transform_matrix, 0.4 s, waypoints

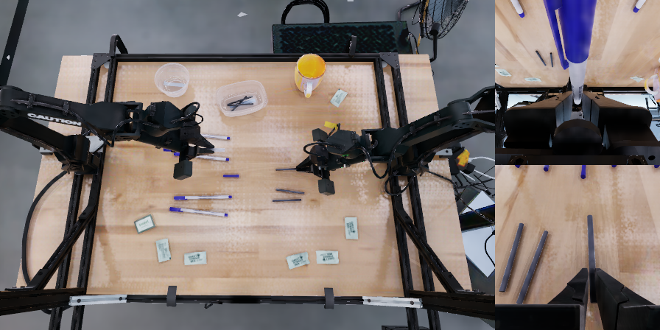R -14 -160 37, -4 77 -64, 100 5 -1, 5. L -2 87 154, 0 -76 -65, 100 -1 0, 8. Camera -309 -17 972, 31 1 -95, 1 -100 -1
right matrix: -0.030 0.999 -0.045 -0.014 0.641 0.054 0.765 -0.160 0.767 -0.006 -0.642 0.037; gripper: 0.005
left matrix: 0.004 1.000 -0.004 -0.002 0.653 -0.006 -0.757 0.087 -0.757 0.000 -0.653 0.154; gripper: 0.008

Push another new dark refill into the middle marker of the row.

right matrix: 0.006 1.000 -0.001 -0.004 0.643 -0.003 0.766 -0.044 0.766 -0.006 -0.643 0.143; gripper: 0.000
left matrix: 0.003 1.000 -0.004 -0.002 0.653 -0.005 -0.757 0.087 -0.757 0.000 -0.653 0.153; gripper: 0.000
